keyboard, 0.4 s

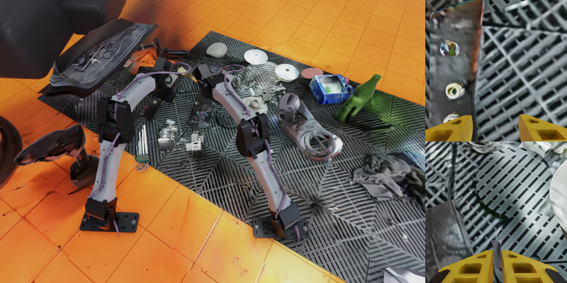R 61 741 714, 34 75 57, 84 3 -54, 6. L -204 781 748, 0 89 46, 92 18 -36, 35. Camera 848, 2 84 54, 100 -2 0

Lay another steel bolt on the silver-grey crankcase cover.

R> d56 r15 s11 e6 x6 L> d23 f2 s2 i2 e7 j1 x1
